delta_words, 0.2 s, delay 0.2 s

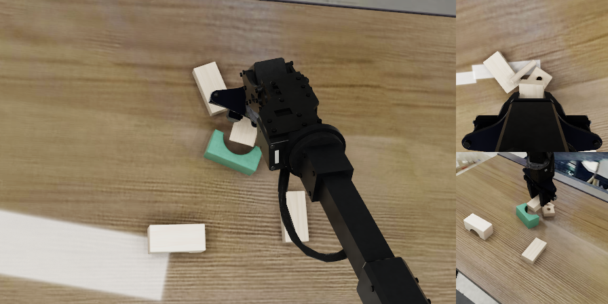R 158 668 208, 5 98 20, 97 0 -24, 28. Camera 725, 19 95 23, 98 -19 0

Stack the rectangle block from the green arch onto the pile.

R right 1 up 3 away 1 tipleft 1 close 13
